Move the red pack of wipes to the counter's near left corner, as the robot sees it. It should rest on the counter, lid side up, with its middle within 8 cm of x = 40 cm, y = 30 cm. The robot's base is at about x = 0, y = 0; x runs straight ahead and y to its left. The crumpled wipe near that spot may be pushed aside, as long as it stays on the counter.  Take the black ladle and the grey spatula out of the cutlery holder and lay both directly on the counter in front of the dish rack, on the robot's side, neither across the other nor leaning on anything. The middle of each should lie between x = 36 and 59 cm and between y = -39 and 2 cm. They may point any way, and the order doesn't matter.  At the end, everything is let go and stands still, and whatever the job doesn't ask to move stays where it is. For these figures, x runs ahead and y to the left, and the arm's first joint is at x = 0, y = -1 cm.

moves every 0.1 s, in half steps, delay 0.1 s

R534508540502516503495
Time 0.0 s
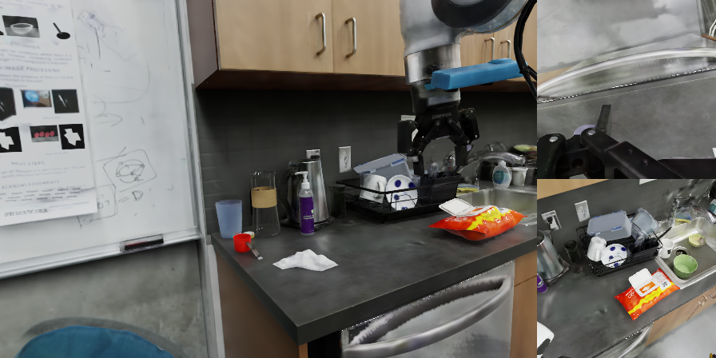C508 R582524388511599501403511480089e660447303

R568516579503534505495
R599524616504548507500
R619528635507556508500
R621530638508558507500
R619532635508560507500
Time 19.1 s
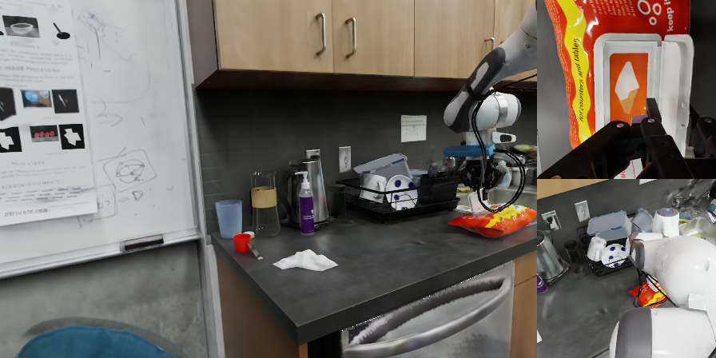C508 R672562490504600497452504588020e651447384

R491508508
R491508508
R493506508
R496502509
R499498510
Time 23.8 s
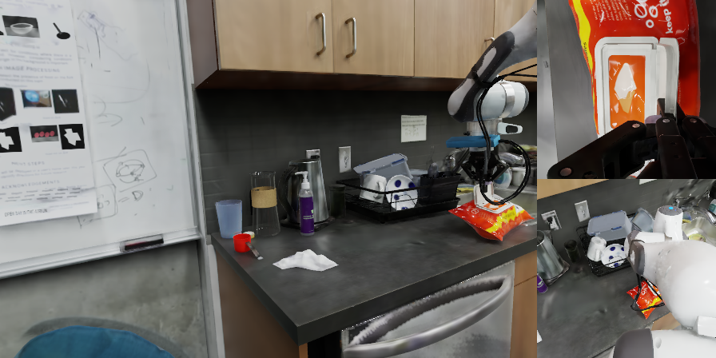C508 R669553482502600500453501588004e650442373

R392416428517504513496
R395428438517504513496
R427444461516504512496
R434448469515504510496
R431450472515504510496
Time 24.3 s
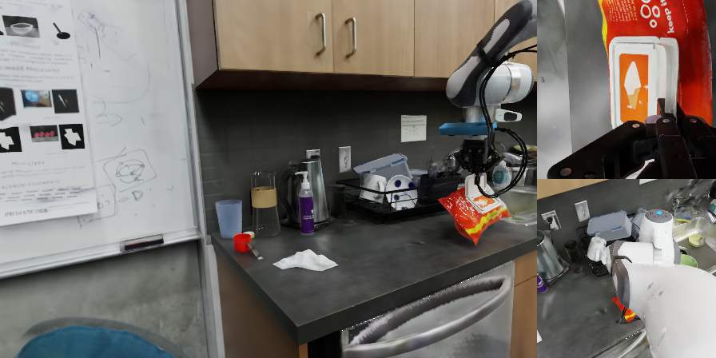C508 R653545469499600505454495588004e646436354

R417448471516504512496
R428450483516502512496
R422450480515502510496
R419452479515504510496
R409452474515504510496
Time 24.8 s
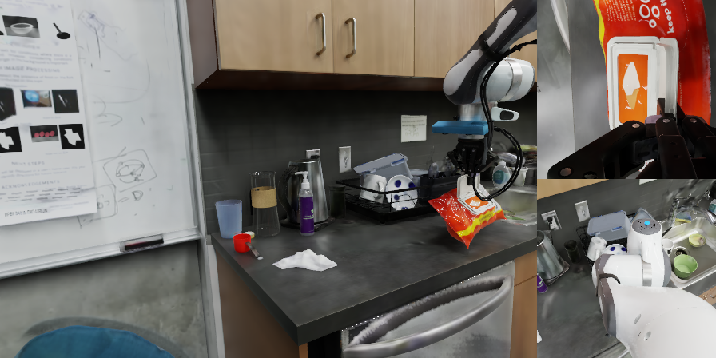C508 R642543461497600508454492589004e644435344

R427454484513504511496
R423454482512504509496
R420454481512504509496
R409456478512504509496
R424456488512504509496
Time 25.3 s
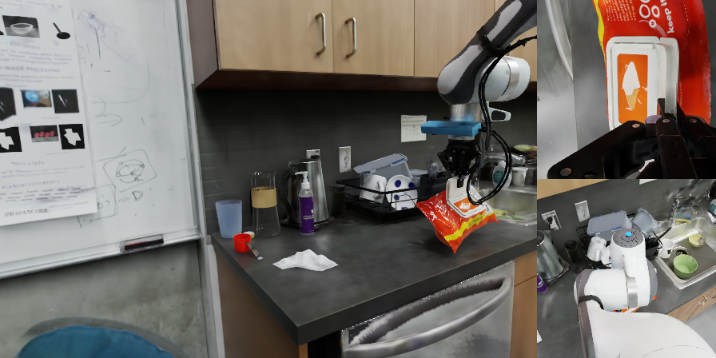C508 R630543454497599510455490589004e643435336

R419456484510504510496
R417456483510504510496
R406456477510504510496
R422456489510502510496
R416454486510502510496
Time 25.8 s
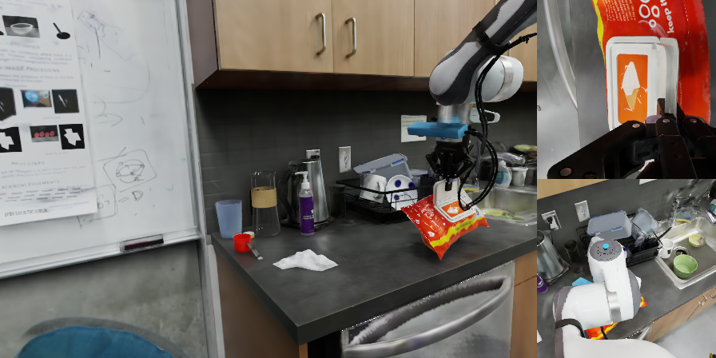C508 R618543447497599511456489589004e642436330

R413454485510504510496
R403454479510504510496
R419454487509504511496
R413454485509502511496
R409454483509504511496
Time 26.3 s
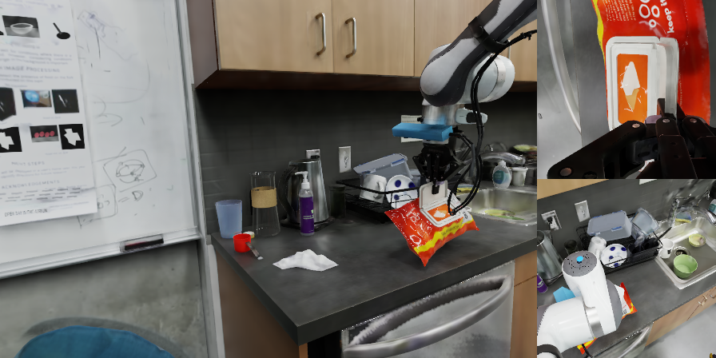C508 R606543440498599512457488590004e641437326

R399454477506504510496
R416454486506502510496
R411452482506502510496
R407452479503502510496
R396450472503504510496
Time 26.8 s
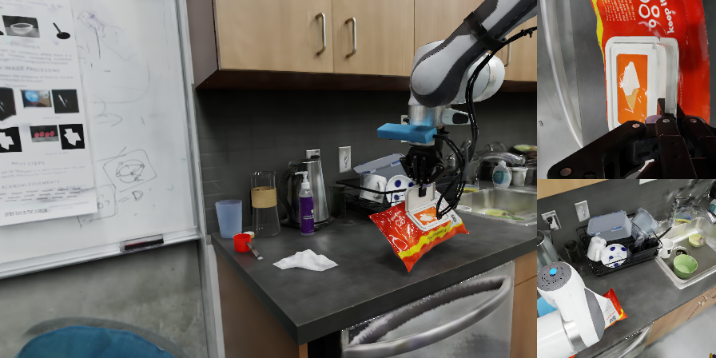C508 R594543434498599513458487590004e641438323

R411450482501502511496
R405448478501502511496
R399446477499502510496
R387444472496502509496
R403446479496502509496
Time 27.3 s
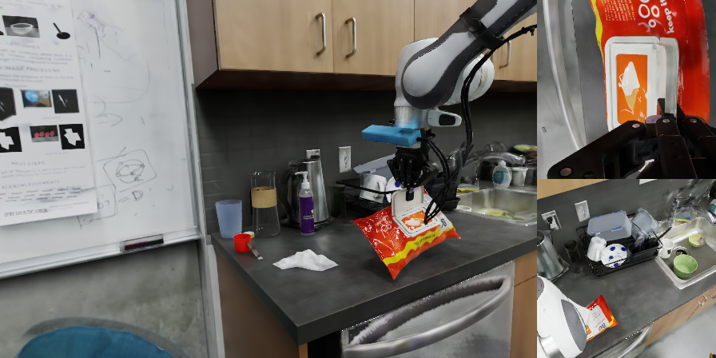C508 R583543427499599514460487590004e640438321

R396450479494502510496
R390456477494502510496
R378460473492502509496
R394460480492500509496
R390464477490500510496
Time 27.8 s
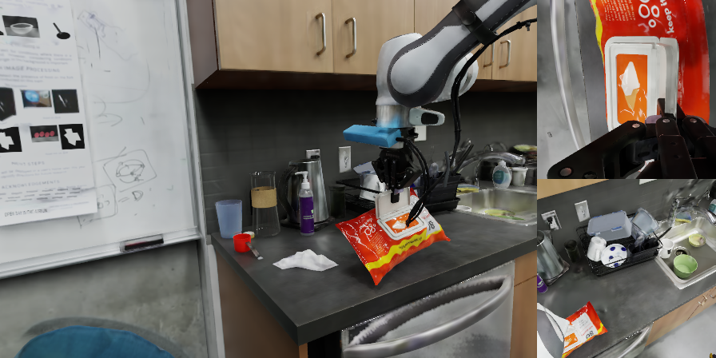C508 R572543421501599513461488591004e638438322

R388468477489502509496
R377472471486502508496
R394468480489502509496
R393476483488500507496
R394486484487500505496
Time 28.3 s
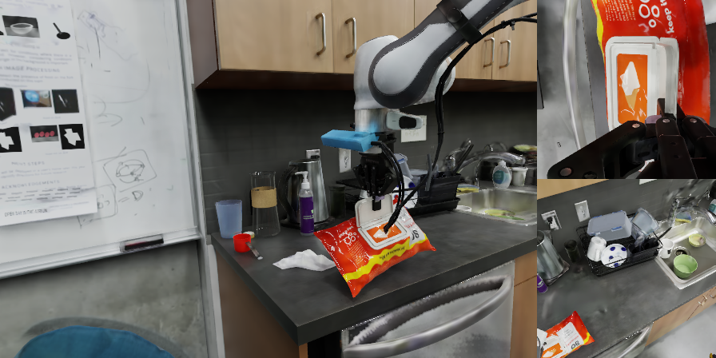C508 R559545414501600509462492592004e635437327

R388494481486502503496
R386510487486502503496
R387522496487502505496
R399524505487502505496
R409528518491502508496
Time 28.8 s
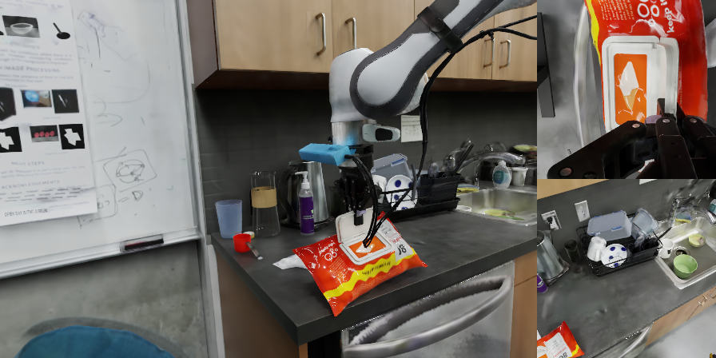C508 R547552408503600505462497593004e631437339

R418526526491502508496
R425524527491500508496
R434520522491500508496
R441520518489502509496
R445518513489502509496
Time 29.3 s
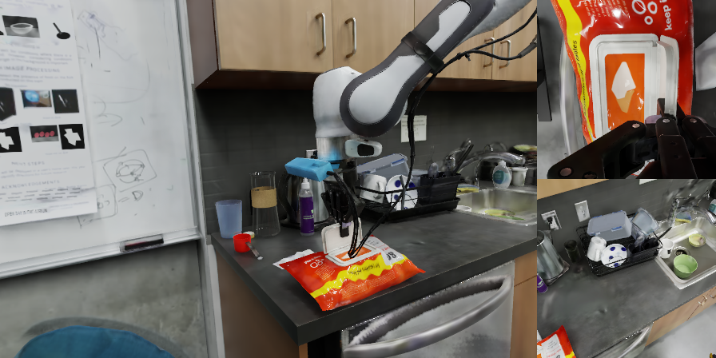C508 R540558411504600504462497592004e628438353

R451516512491502508496
R455512510491502508496
R458512510492504509496
R458510510492504509496
R459510512493504508496
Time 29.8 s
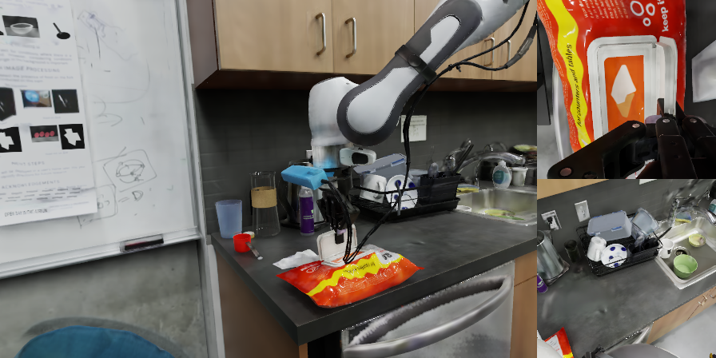C508 R538563412504600503462498592004e627439360

R462504510492502507496
R463502507492502507496
R465502506492502507496
R466500505492502507496
R466500505492502507496
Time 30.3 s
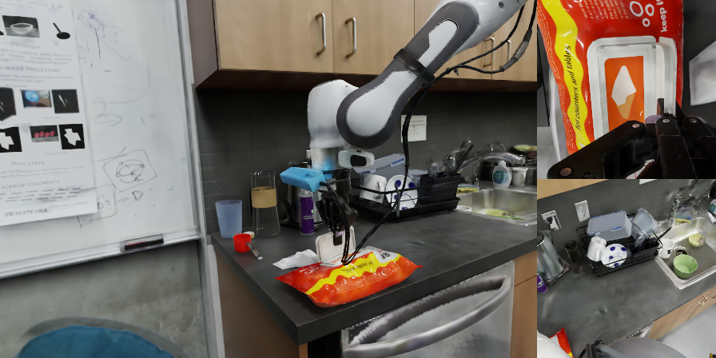C508 R537563413503600503462498592004e626440362

R466500505492502507496
R468500504492502507496
R472500504494502506496
R482500501495502503496
R492500498
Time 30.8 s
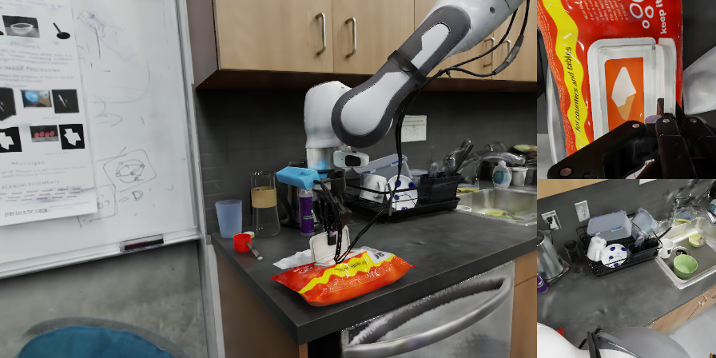C508 R534564414501600501462499593004e626441365

R498500497
R501498495
R503498494
R503498494
R502498496500500500531
